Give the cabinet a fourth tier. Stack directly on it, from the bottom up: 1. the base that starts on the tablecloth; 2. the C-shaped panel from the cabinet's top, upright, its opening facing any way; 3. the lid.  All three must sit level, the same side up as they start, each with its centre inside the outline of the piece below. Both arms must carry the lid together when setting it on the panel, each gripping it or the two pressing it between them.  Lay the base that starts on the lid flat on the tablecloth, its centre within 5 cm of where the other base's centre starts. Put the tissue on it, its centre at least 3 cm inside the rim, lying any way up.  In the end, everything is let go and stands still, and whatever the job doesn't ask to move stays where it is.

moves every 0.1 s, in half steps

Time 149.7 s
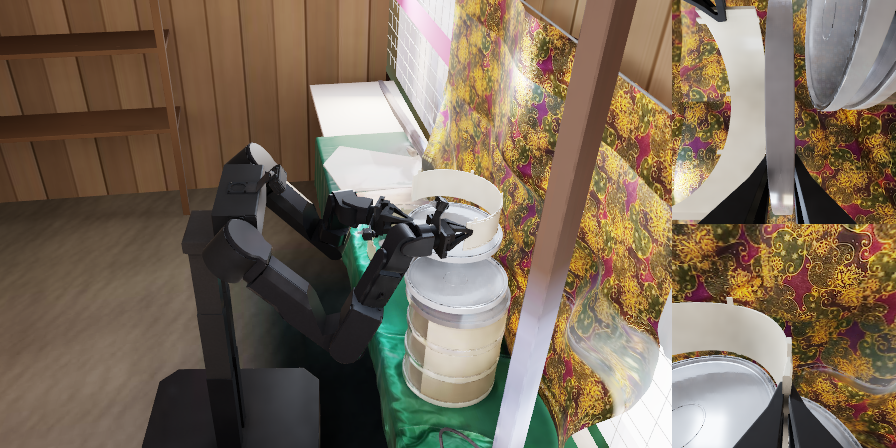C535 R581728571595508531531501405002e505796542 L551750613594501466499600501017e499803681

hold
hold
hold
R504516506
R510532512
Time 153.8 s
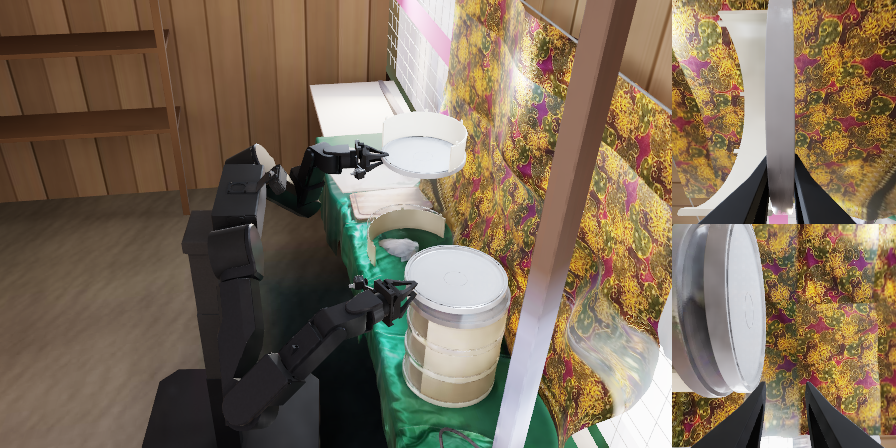C535 R546754548581499558500400498030e446787488 L539742693600499510501600501016e463796730

R488572498494482500500 L484490642500474502490
R502556492498488500500 L486490628500476502490
R504554492500492506500 L488492606498480502490
R502524498 L493496574498486502490
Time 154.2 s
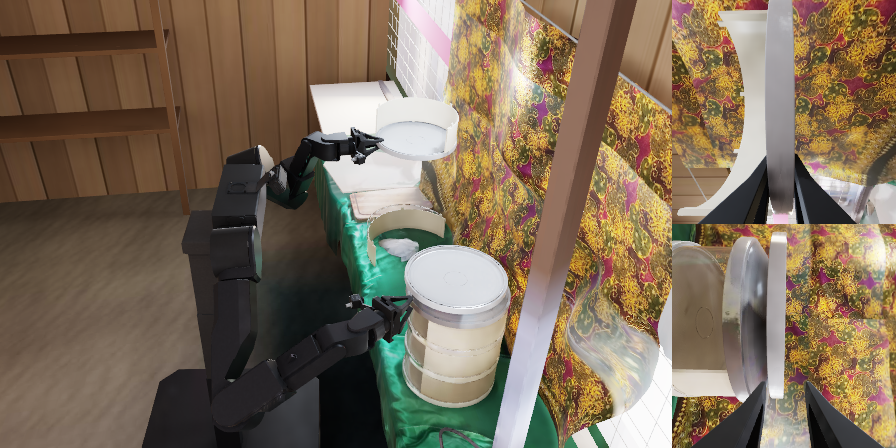C535 R545764547576500565500400501030e441788488 L537740714598500522500600501016e451794736

R502508498 L493494556498490500490e466486517
L496496532500494500490e476488514
L496500524502494502490
L500500514
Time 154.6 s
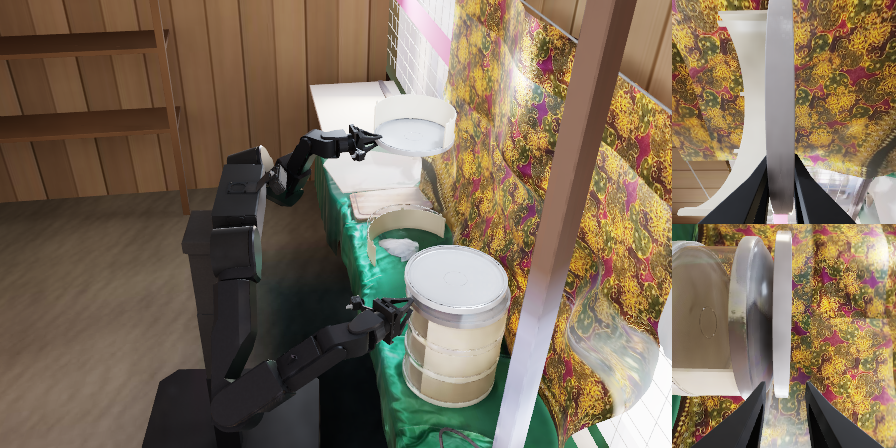C535 R545764547576501565500400501030e441788488 L536740718597500524500600500016e448793737

L500498514
L500498512
L500498512
L498498508
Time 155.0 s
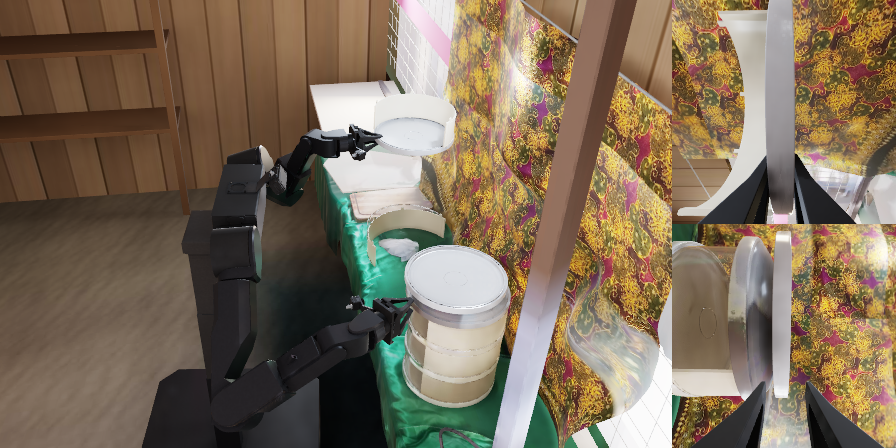C535 R545764547576501565500400500030e441788488 L536740719597500525500600500016e448793737

L498498506
hold
hold
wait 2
R516502516
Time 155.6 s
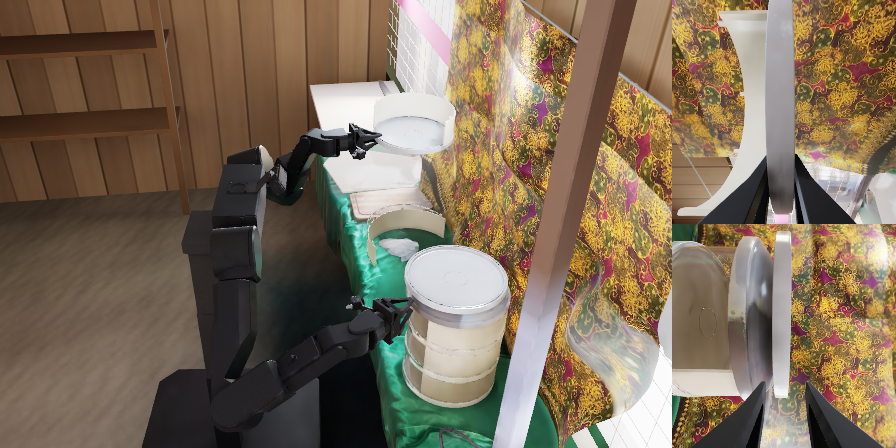C535 R545765547576501565501400501030e442788488 L536739719597500526500600500016e447792738

R534502531
R541496535
R538494531
R536500527
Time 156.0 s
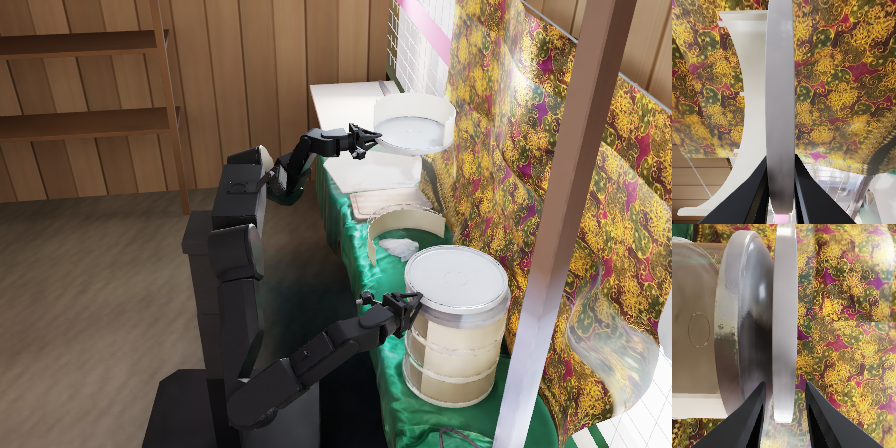C535 R552765553576500565500400500030e450791490 L536739719597500525500600500016e448792738

R536498531
R528494522
R520496516
R512498504
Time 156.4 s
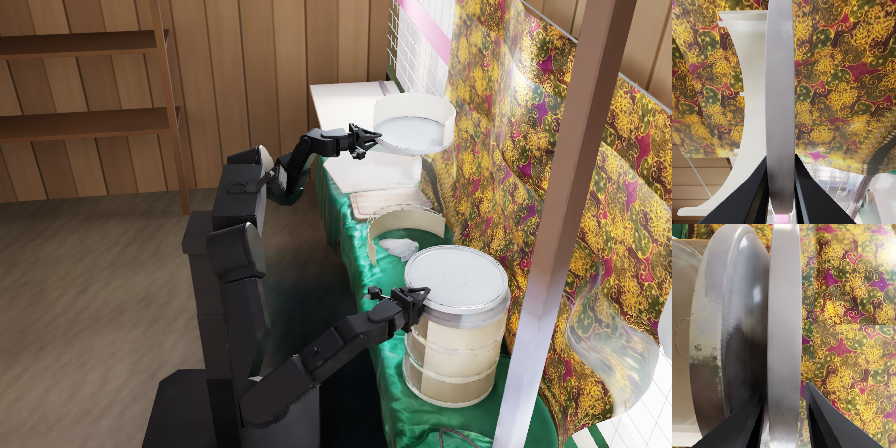C535 R557765557575500566500400500030e456792493 L536739719597500525500600500016e448792738

R506498502
R502496498
R502496500
R502496500500500498470
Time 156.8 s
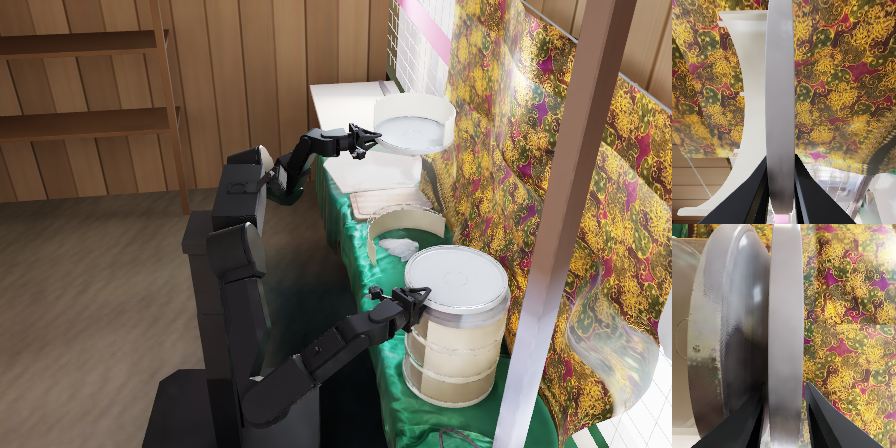C535 R557765558576500566500400500023e457792493 L536739719597500525500600500016e448792738

R502496500500500498470
R502498498500500500484
R502498500500500500485
R500498498500500498485
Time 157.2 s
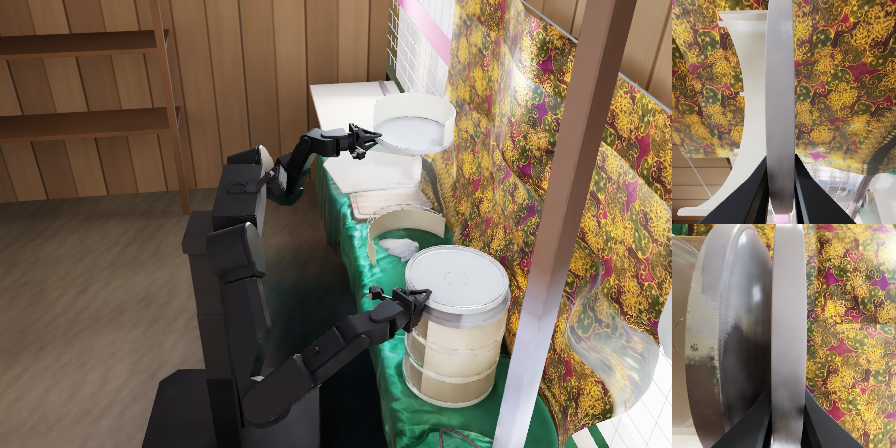C535 R557765557576500565500400500017e457792493 L536739719597500525500600500016e448792738

R498498500
hold
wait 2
R500476500
R500452500
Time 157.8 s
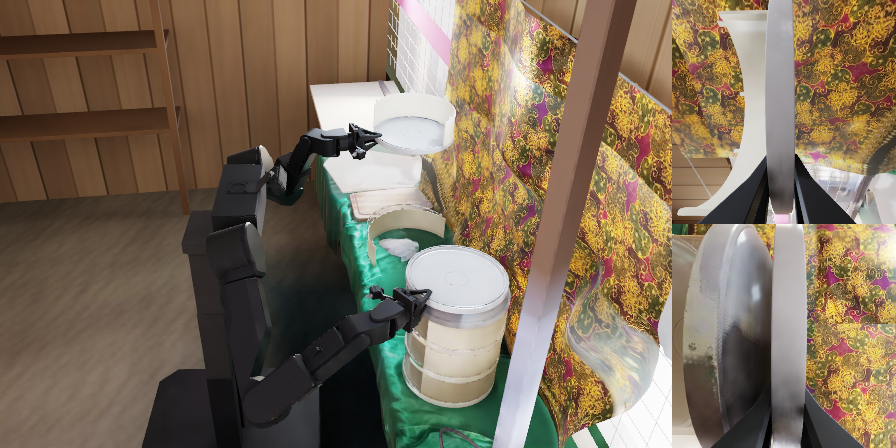C535 R558765557576502565502400500017e458792493 L536739719597500525500600500016e448792738

R496426510
R488414518
R471430562498498492490
R459452599498498492490
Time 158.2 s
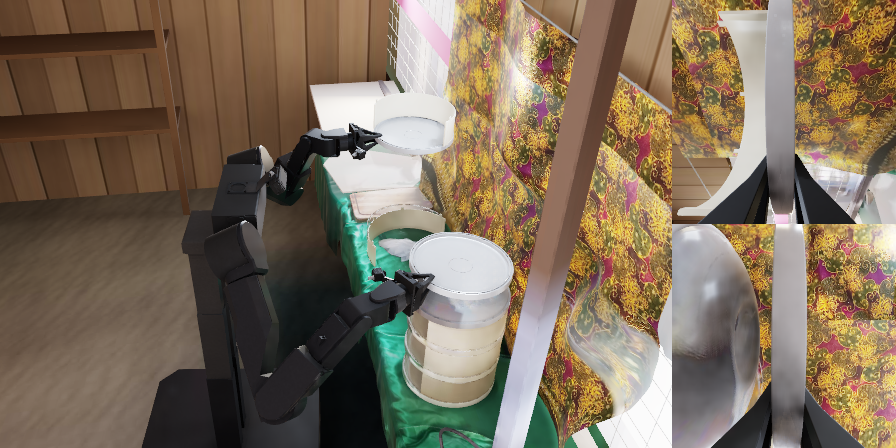C535 R558754561579502561503400500017e466790495 L536739719597500525500600500016e448792738

R442474645500490494490
R434482667500486494490
R434480663500488492490
R436476657502490492490
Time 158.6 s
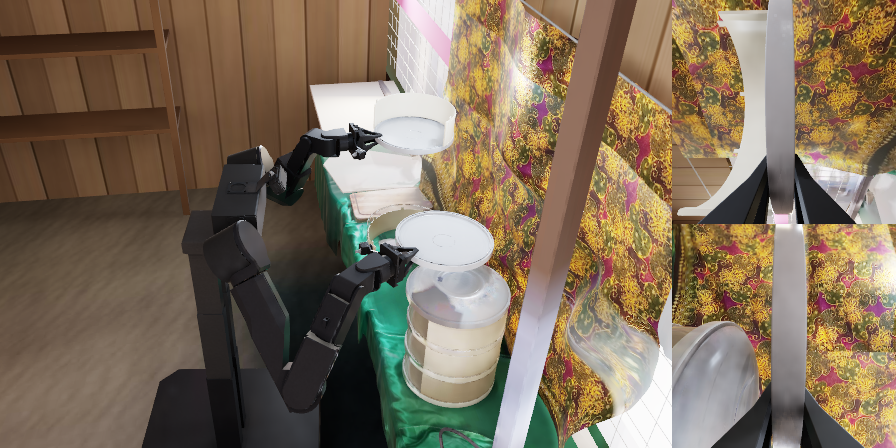C535 R550754589579503561503400501017e480797510 L536739719597500525500600500016e448792738

R434480659502488494490
R434480659502488494490
R434482655502490494490
R436484651502492494490
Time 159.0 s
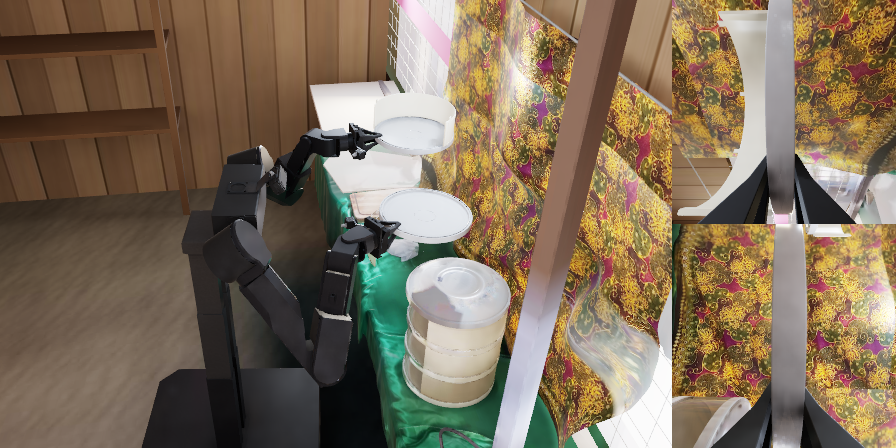C535 R541754618578503562503400501017e494804535 L536739719597500525500600500016e448792738

R442512639502492496490
R446542627500492498490
R467604582494494508490
R483650546490494516490e445538463
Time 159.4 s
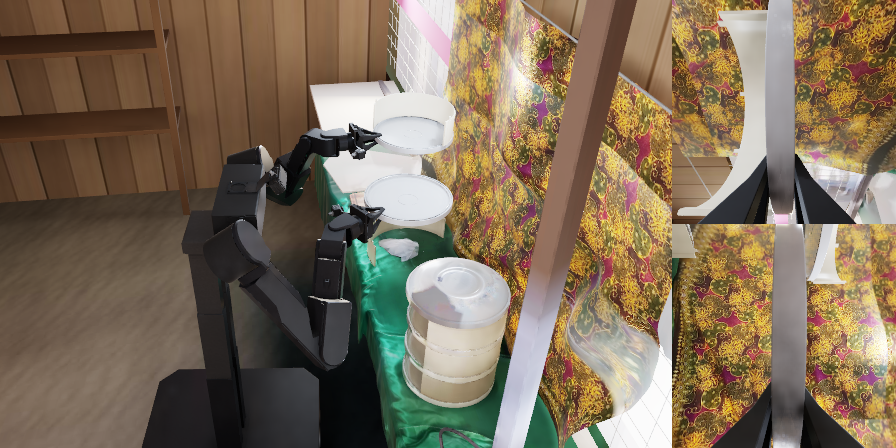C535 R533761640575499566500400498017e495809550 L536739719597500526500600500016e447792738

R500672508484500516490e437532429
R510676492482502514490
R504670496486500514490
R500668498486500514490
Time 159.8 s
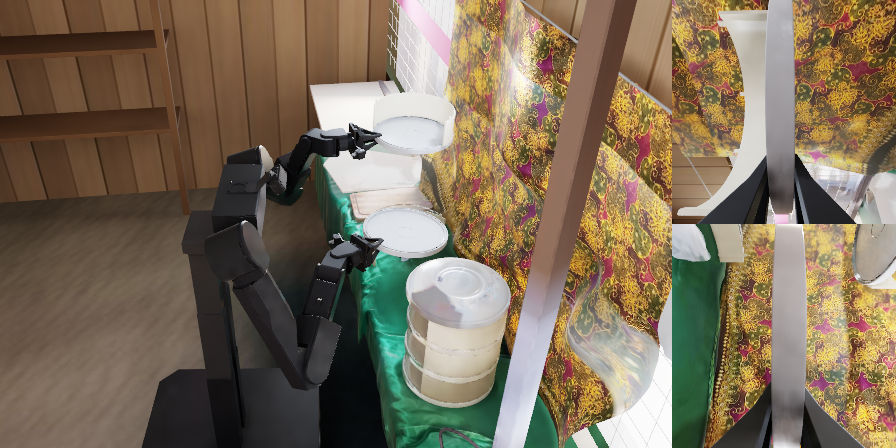C535 R533790642575508566507400505017e484814540 L536739719597500526500600500016e447792738

R502658496486502514490
R502648494486502514490
R502634494488502512490
R500630492488502510490
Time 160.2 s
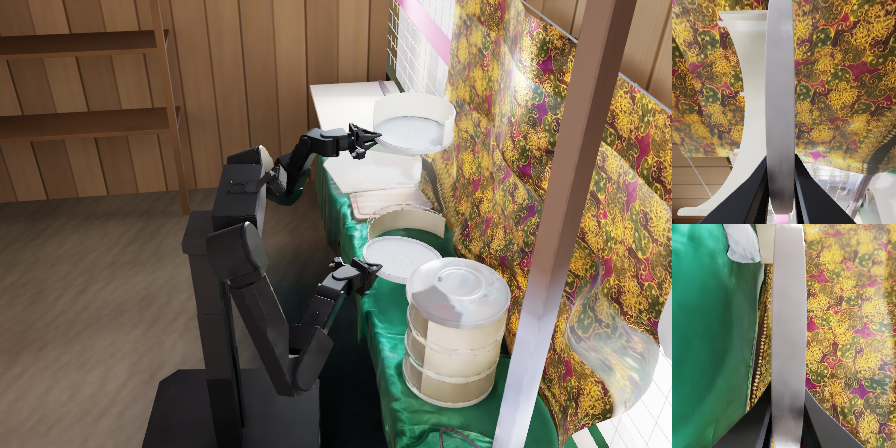C535 R534815643574516565513401510017e477817538 L536739719597500526500600500016e447792738

R498602490488502508490
R498576490490500508490
R500534490
R500514490
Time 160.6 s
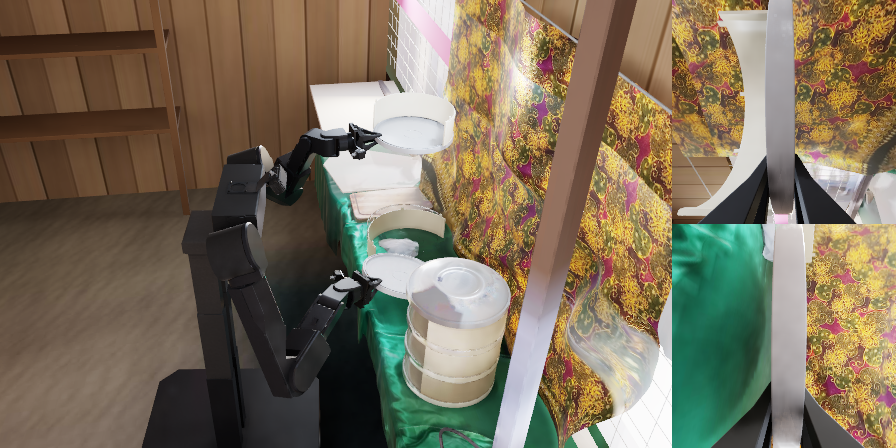C535 R534827643573522564517403514017e475818538 L536739719597500526500600500016e447792738

R498506490
R498504492
R498504492
R498504492
R498504492
R498502496
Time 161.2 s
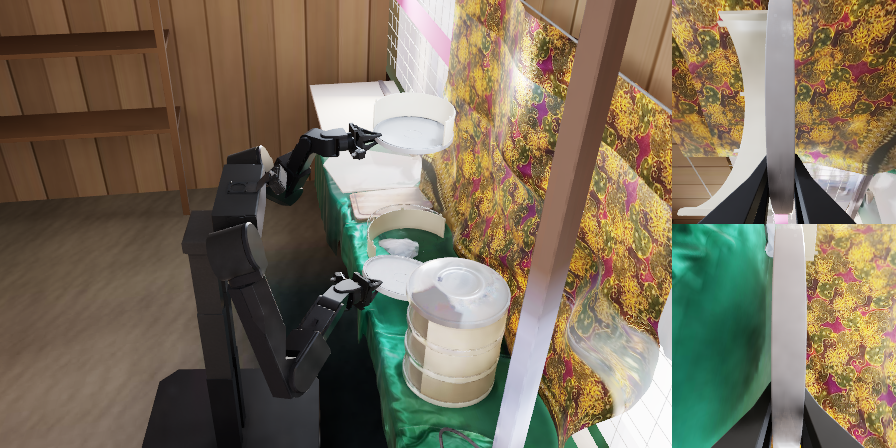C535 R534827642574523564517403515017e475818537 L536739719597500526500600500016e447792738

hold
R496498500
hold
hold
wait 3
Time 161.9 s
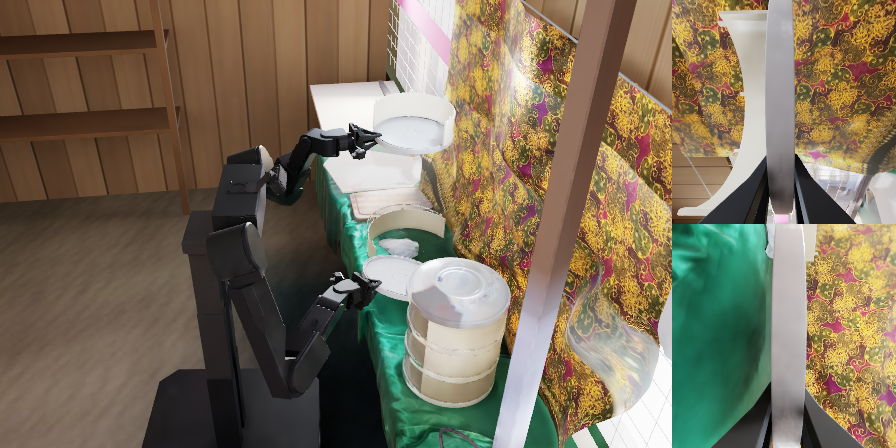C535 R534827641573523564517403515017e474818537 L536739719597500526500600500016e447792738

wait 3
R500520504
R500542508
R502558506
R502560502494502506490
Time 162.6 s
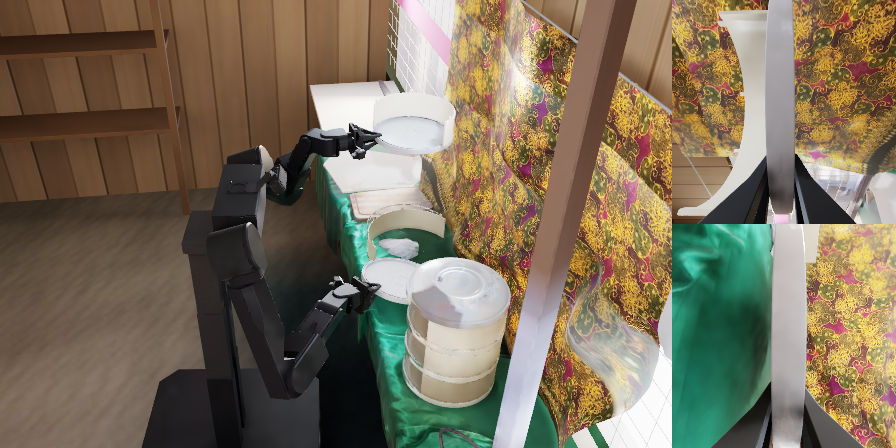C535 R533832641573522564516402515017e473819537 L536739719597500526500600500016e447792738

R502538504
R502522506
R504522508494502508540
R504522510490502514540
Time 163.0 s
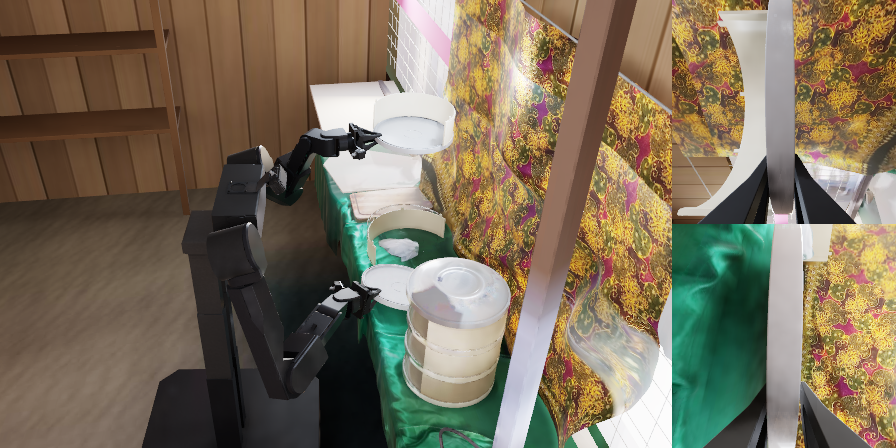C535 R533836641573524564517403517022e473819537 L536739719597500526500600500016e447792738

R508514516488500518540
R508508520488500520523
R516492520490500518509
R520486518490500516500
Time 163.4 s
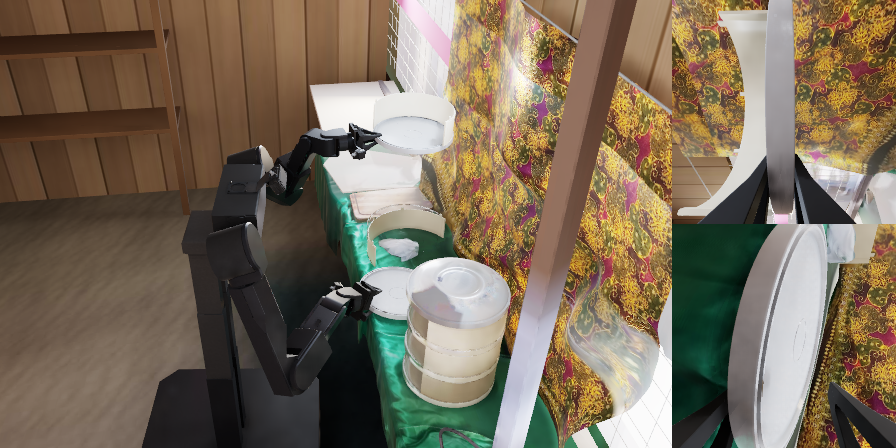C535 R532843641567545559533411531065e476818540 L536739719597500526500600500016e447792738

R518490518488502516500
R516492520488502516500
R514490520494500512500
R514492516498500508500
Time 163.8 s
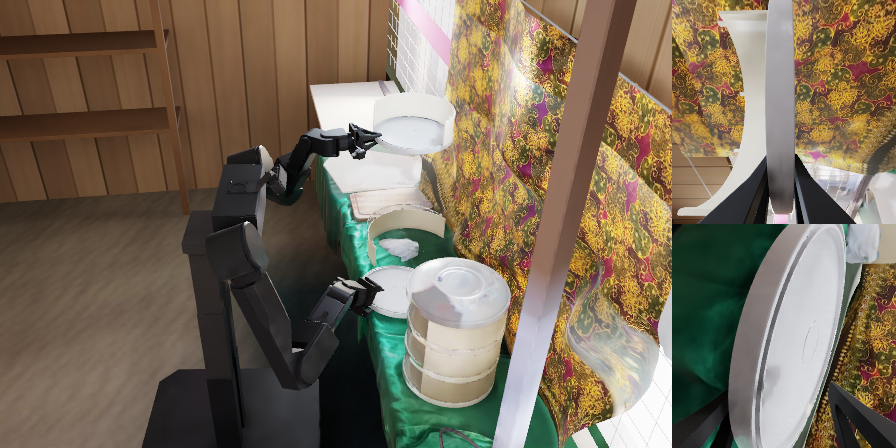C535 R533843643563556555541417538065e479818544 L536739719597500526500600500016e447792738

R500496498
R484494488
R470494477
R465500469
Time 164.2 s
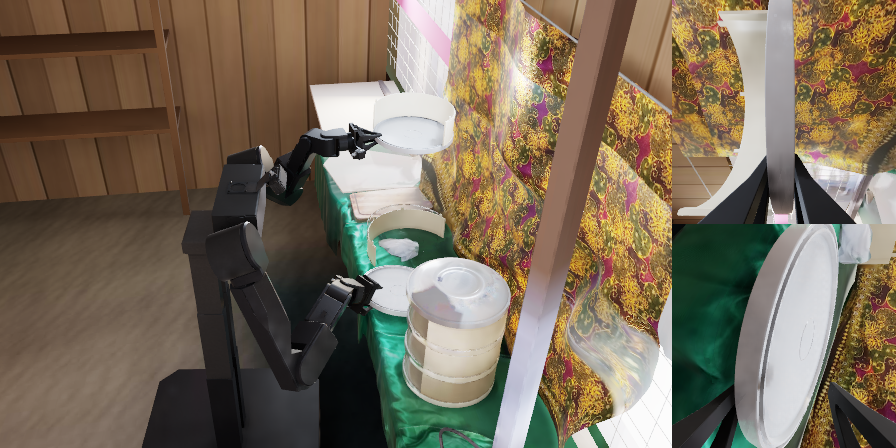C535 R532840642563555555541417537065e479818543 L536739719597500526500600500016e447792738

R463512463
R465506469
R478502484
R490504494
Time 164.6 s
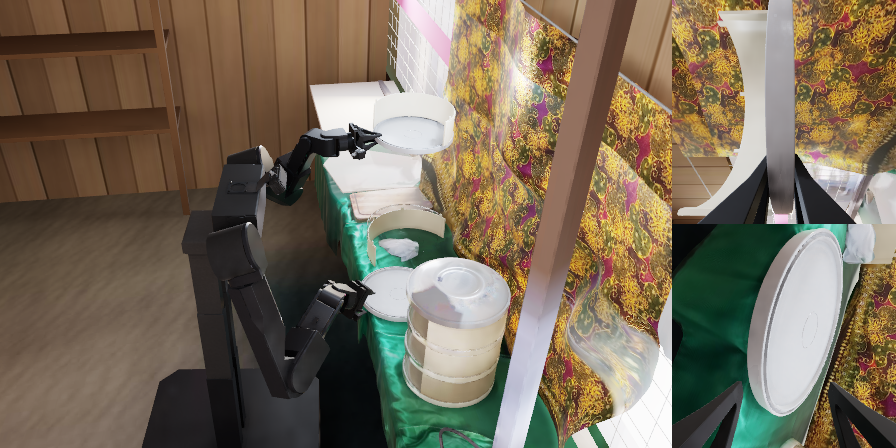C535 R526841636563556555541417537065e474818537 L536739719597500526500600500016e447792738

R498506500
R500508500
R500508498
R500508498
R500508498
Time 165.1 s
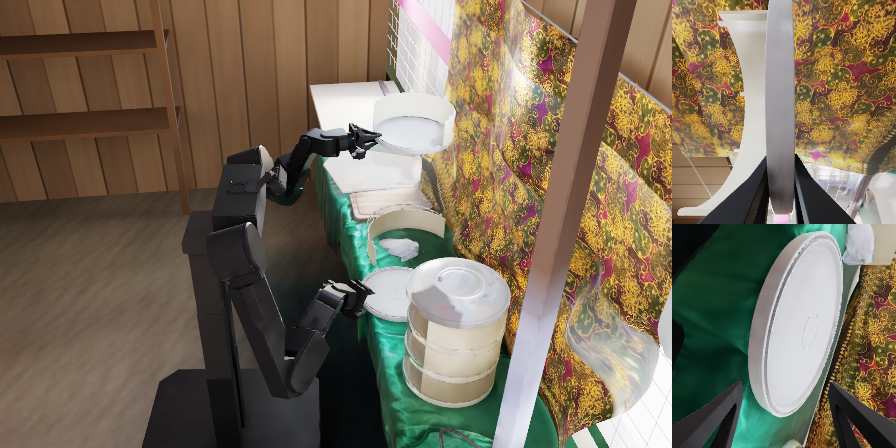C535 R525841636562556555542417537065e474818537 L536739719597500526500600500016e447792738

R502506498
R502504498
hold
hold
R500504500
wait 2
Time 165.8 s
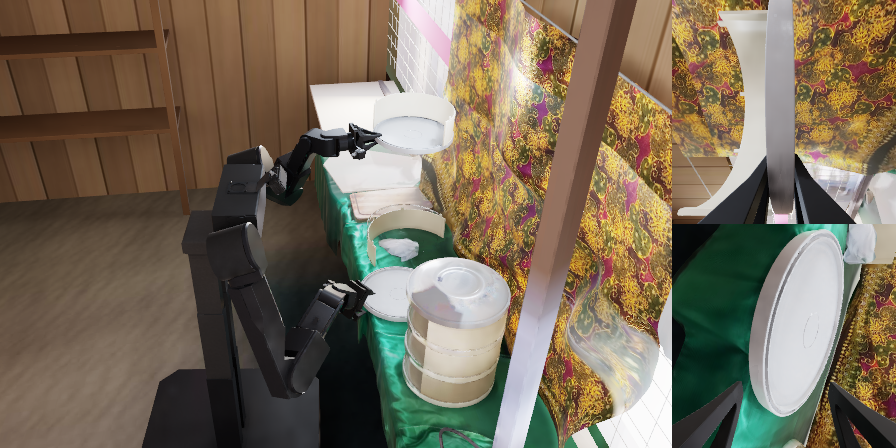C535 R525841636562556555542417537065e474818537 L536739719597500526500600500016e447792738

hold
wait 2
R500472502
R502442502
R508386508506500494500
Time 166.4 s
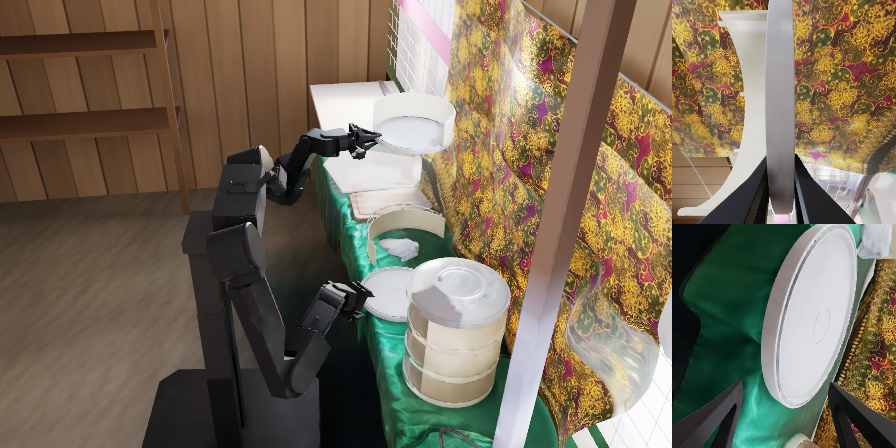C535 R524840633560562550547422541065e474818538 L536739719597500526500600500016e447792738

R510346520510498492500
R522310526516496484500
R526300522518498480500
R524304514516500480500
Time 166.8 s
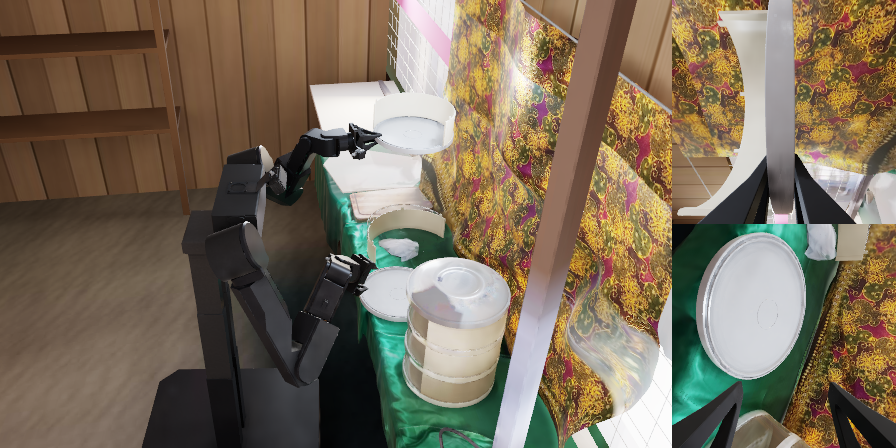C535 R527812634561559553544419539065e481817549 L536739719597500526500600500016e447792738

R522304514518500482500
R526302512520500482500e568466617
R530304510522504482500e623414536
R564348479510516492495
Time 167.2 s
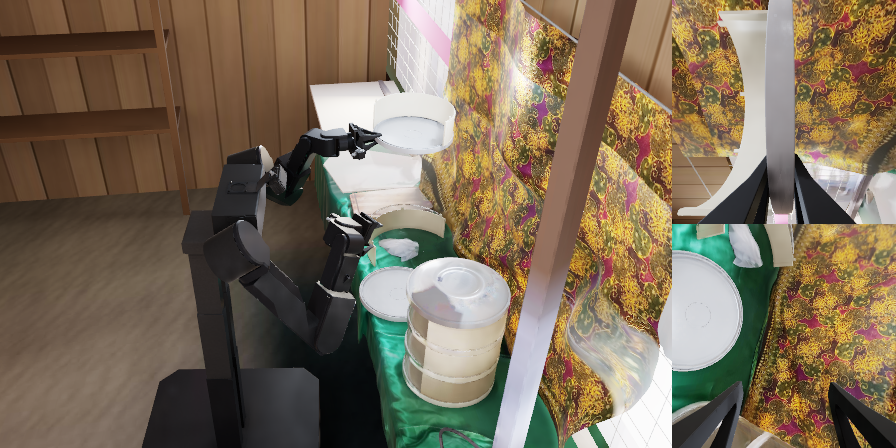C535 R529778637565547560538412527065e493812566 L536739719597500526500600500016e447792738

R571380465508518508495
R593424436510532522500e598350370
R605450426513540534500
R607484424519544548500
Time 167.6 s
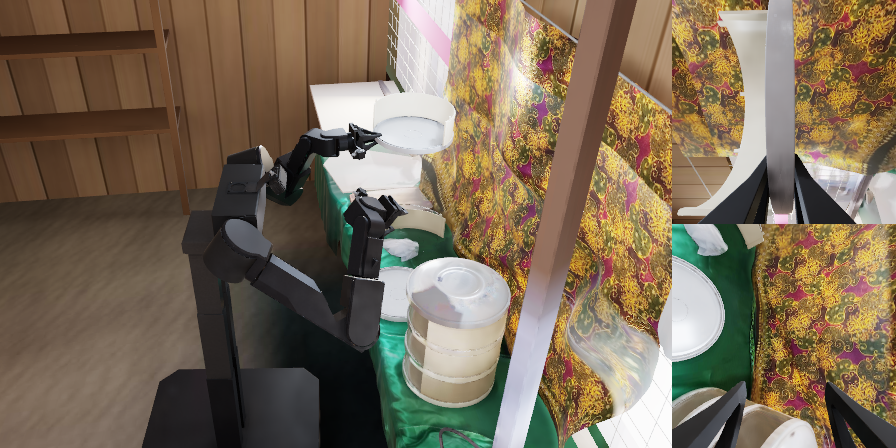C535 R546759627566554553561421505060e515782543 L536739719597500526500600500016e447792738

R613492424521546550500e511438432
R617486414521546548500e513428432
R620482410519548546500
R613490418519546550500
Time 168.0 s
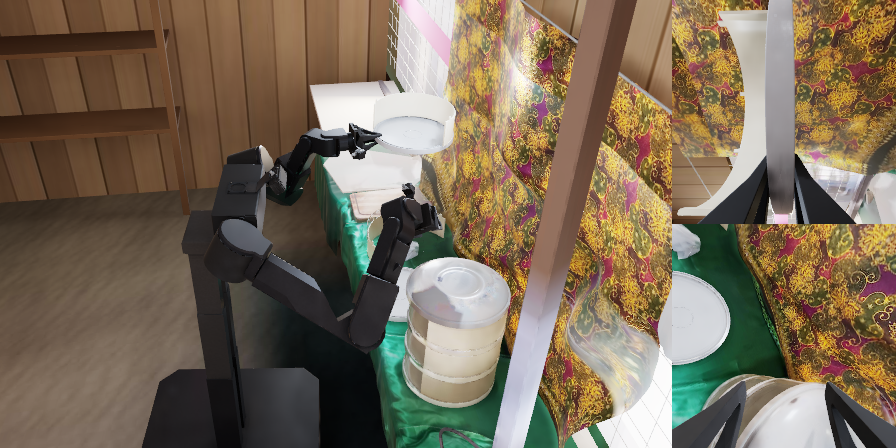C535 R567758613557569545582450472060e517772533 L536739719597500526500600500016e447792738

R611490422523546550500e513426466
R617480410519548546500
R611486410519546548500
R593494431519538542500e514428490
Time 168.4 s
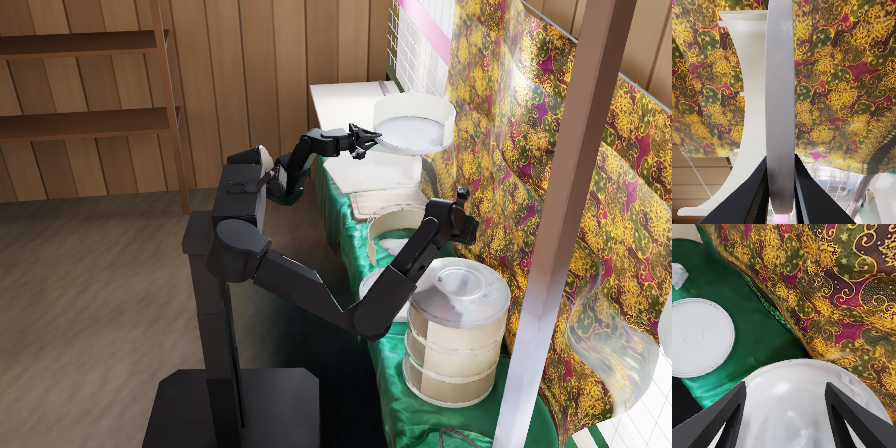C535 R584755600545578543582483445060e519761529 L536739719597500526500600500016e447792738

R577492439511532532500e512428492
R551492455504522520500
R533496469504514512500
R514500486502506504500
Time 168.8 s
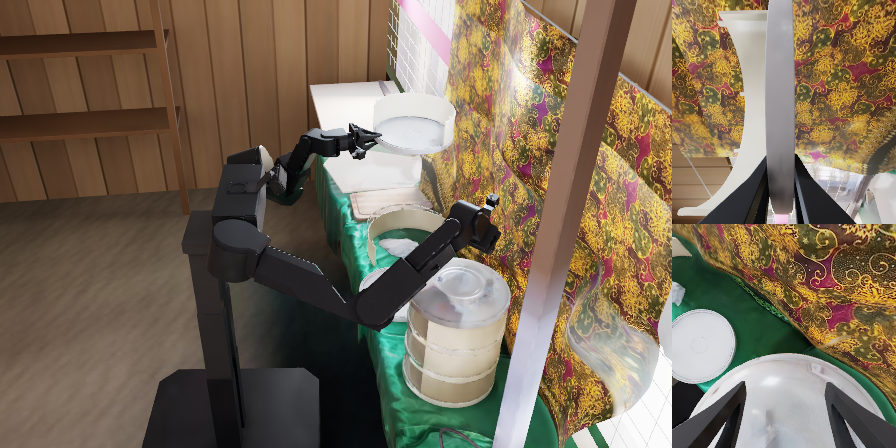C535 R595755592538583542574501432060e521752529 L536739719597500526500600500016e447792738

R506496496e498478490
R500492500e498478490
R500492490494502498500
R502490490
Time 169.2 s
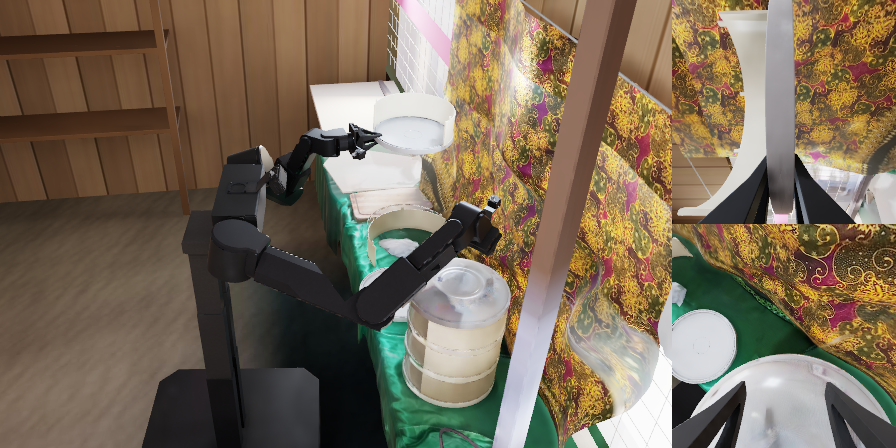C535 R595756592537583542573502432060e521750528 L536739719597500526500600500016e447792738

R502486494
R502490496
R502494496
R500500496
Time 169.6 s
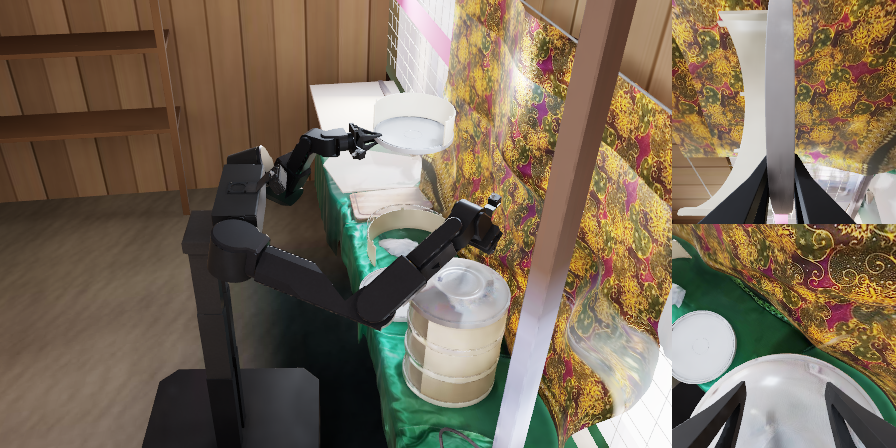C535 R595754592538583542573502432060e521749528 L536739719597500526500600500016e447792738

hold
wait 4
R512516514498500500500
R526534526496500502500
R537554543496500508500
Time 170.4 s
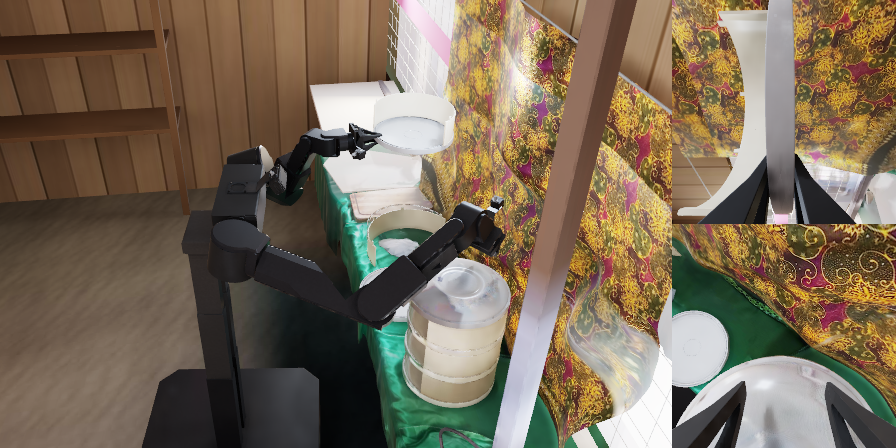C535 R599757592539583539572499430060e521748529 L536739719597500525500600500016e447792738

R543568561496498510500e525470560
R531570552498498508500e519476546
R518564524496500508500
R508558510
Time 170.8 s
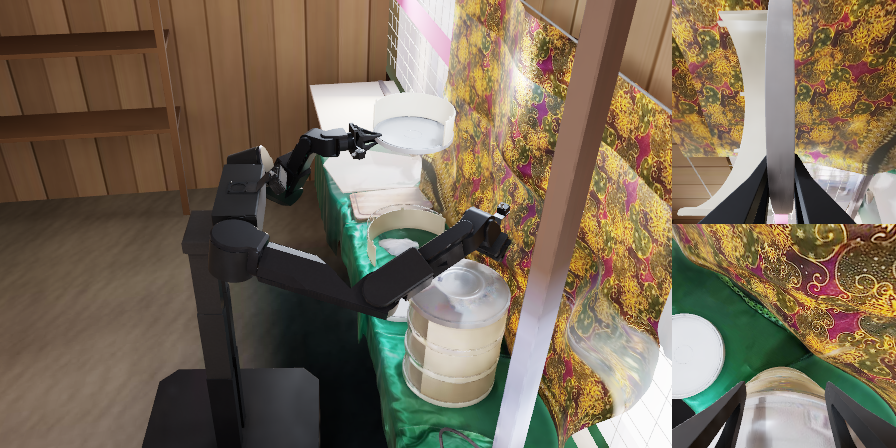C535 R604766598538585538572499431060e524745536 L536739719597500526500600500016e447792738

R502558514
R496554518
R494550516e502508506
R492532510496498508500e504492508
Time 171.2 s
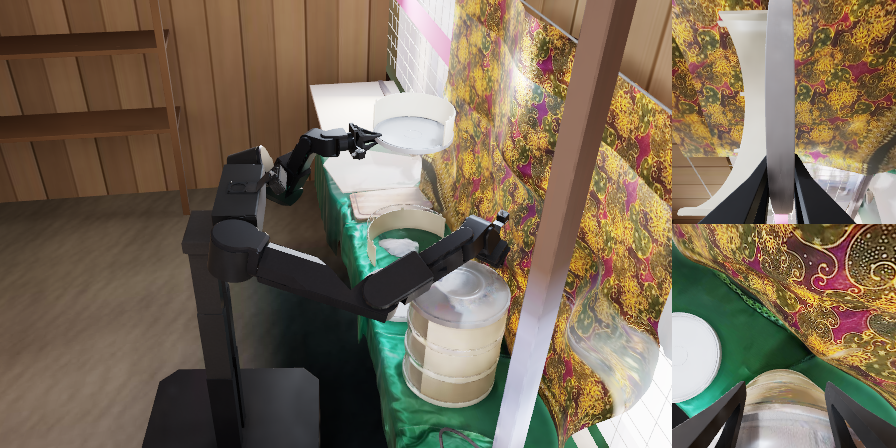C535 R604774599536585537573499432060e524746536 L536739719597500526500600500016e447792738

R486520498490500514500
R486504490486500516500
R484500486484500520500
R484504486484502520500
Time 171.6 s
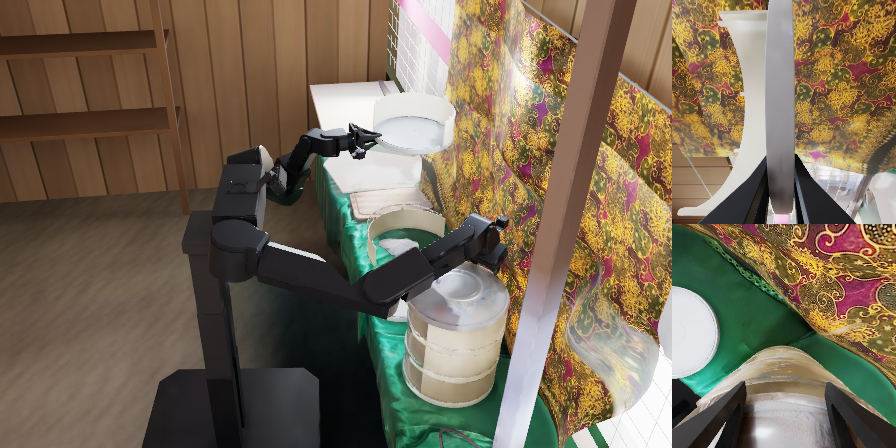C535 R601775594527593526572499431060e524743537 L536739719597500526500600500016e447792738

R482506494486500518500e506456516
R478508498492498514500e500458500
R480506476488500506500
R475508470494500506500
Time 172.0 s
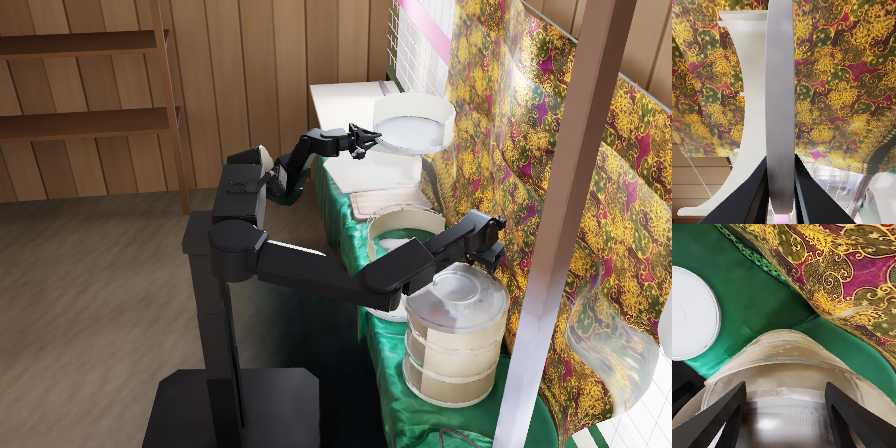C535 R597775592520596520573499431060e524736536 L536739719597500526500600500016e447792738

R469508469496500506500
R474508484500498506500e488476474
R478506494500496504500e492466482
R490496490500498496500
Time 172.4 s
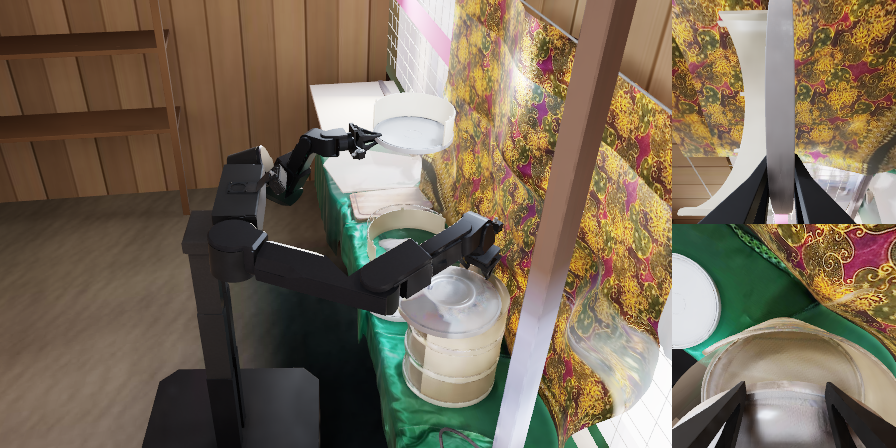C535 R594773588519596519573499431060e522732530 L536739719597500526500600500016e447792738

R496472504514498488500
R500440506526498478500
R500414510535498471500e471478445
R478420488525486460500e453482419
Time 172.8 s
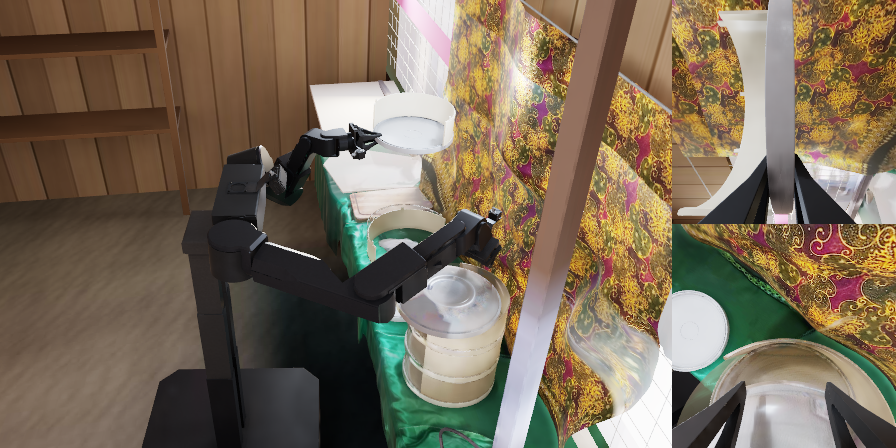C535 R595765589532588534572501431060e519731523 L536739719597500526500600500016e447792738

R457432459509476450500
R431468439495466448500
R417492431485462448500
R409508430481460450500
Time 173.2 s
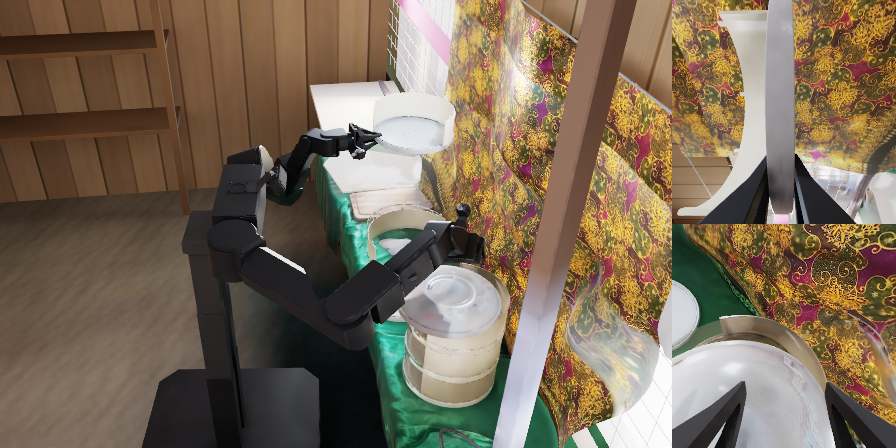C535 R584753575559569541579463451060e501730500 L536739719597500526500600500016e447792738

R409508430481460452500
R411502428483462450500
R413498426483464450500e381528422
R411504426483464452500
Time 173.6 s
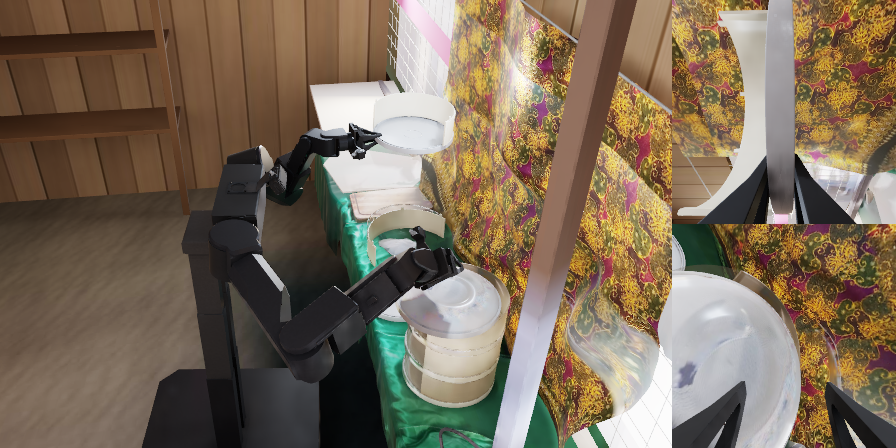C535 R569751559571550551566428479060e478733484 L536739719597500526500600500016e447792738

R415502429483464450500
R413500425483466450500
R413500423483466452500
R419516429485470454500
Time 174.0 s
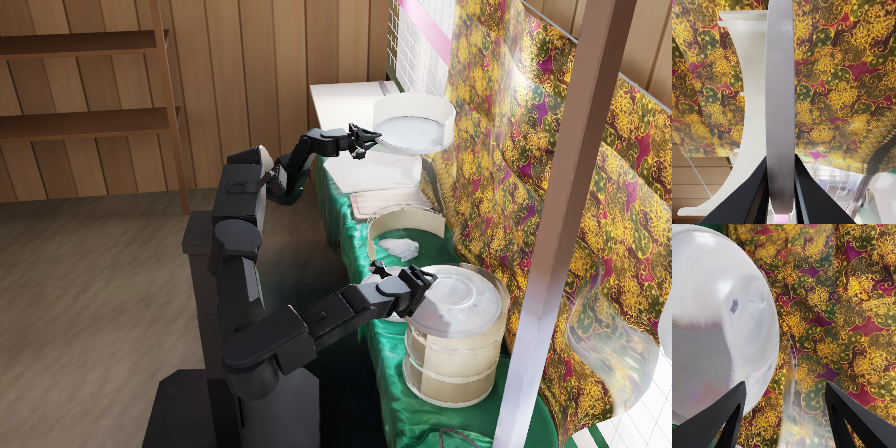C535 R553748543571527564532405504060e453732475 L536739719597500526500600500016e447792738

R429528433489474458500
R443572449497482470500
R459602457506492480500
R472626472512496490500
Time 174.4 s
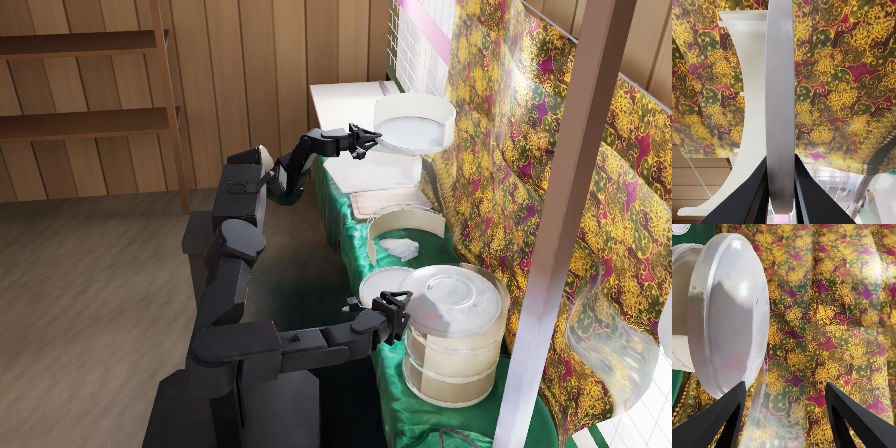C535 R541757535567506574502400507060e441729474 L536739719597500525500600500016e448792738

R488628468514502494500
R498602474510504500500
R504580488506502504500
R504540498
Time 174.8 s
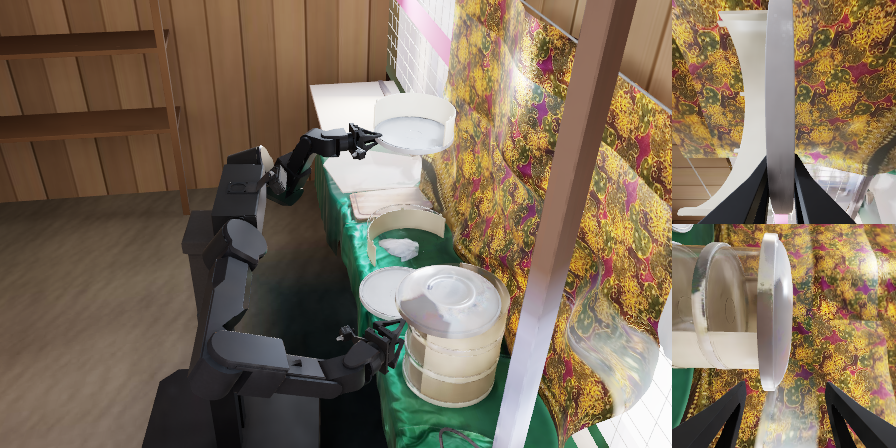C535 R539770531568499573499400501060e445731474 L536739719597500525500600500016e448792738

R508526498
R506518500
R506516502
R506516502
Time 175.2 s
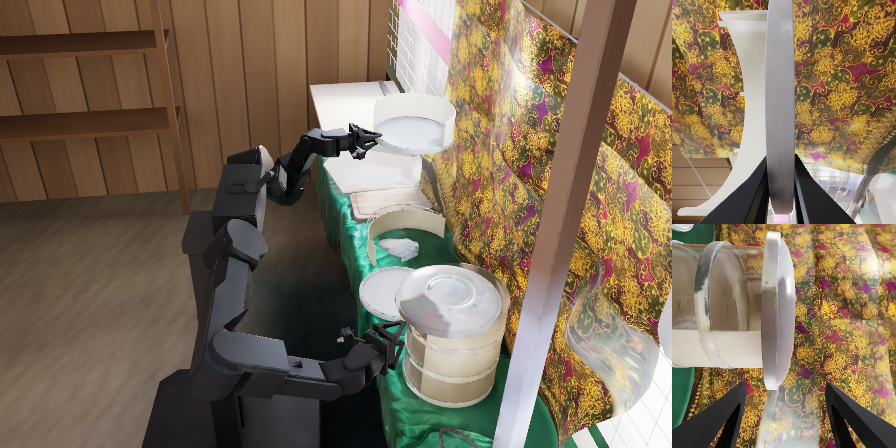C535 R539772531569499573499400500060e446731474 L536739719597500525500600500016e448792738

R506516502
R504512502
R502506500
hold
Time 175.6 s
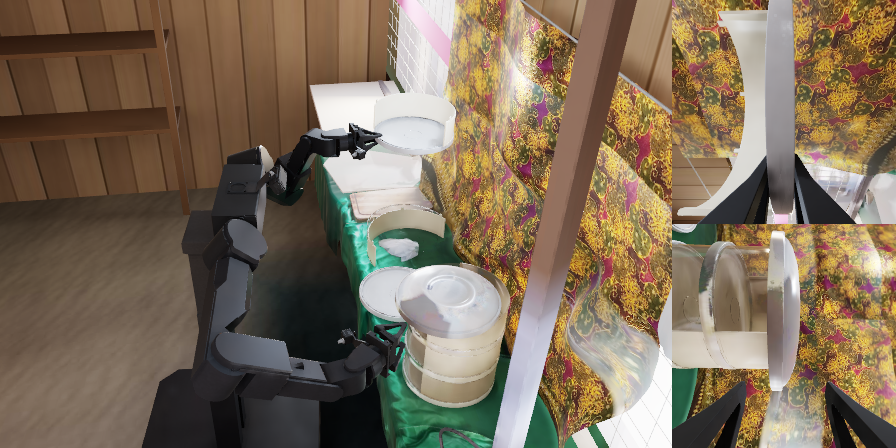C535 R540773531568500573500400500060e447732474 L536739719597500525500600500016e448792738

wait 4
R516500516502500498495
R530500532502500498495
R537498547
R539490545502498496500
